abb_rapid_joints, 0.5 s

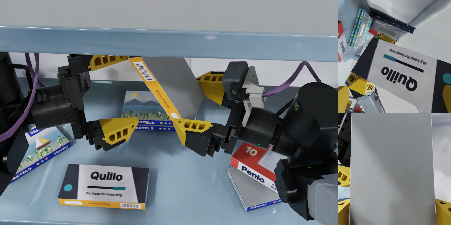R joints 13 70 32 48 -58 0, 281 -23 176, 32 94 9, 93 -33 15, 72. L joints -1 58 42 13 66 -109, 270 73 209, 38 -92 -2, 35 12 93, 92. Camera -112 -11 558, 70 4 -72, 5 -100 0
T_ROB_R: MoveAbsJ [12.9,70.1,32.3,48.2,-58.3,-0.1], vmax, fine, tool0;
T_ROB_R: g_MoveTo 72.0;
T_ROB_L: MoveAbsJ [-1.1,58.3,41.9,12.9,66.3,-108.9], vmax, fine, tool0;
T_ROB_L: g_MoveTo 92.3;

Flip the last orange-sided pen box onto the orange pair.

T_ROB_R: MoveAbsJ [10.6,72.1,34.0,49.1,-66.1,-24.9], vmax, fine, tool0;
T_ROB_R: g_MoveTo 31.4;
T_ROB_L: MoveAbsJ [-3.3,64.5,51.2,-7.8,73.3,-97.3], vmax, fine, tool0;
T_ROB_L: g_MoveTo 93.0;
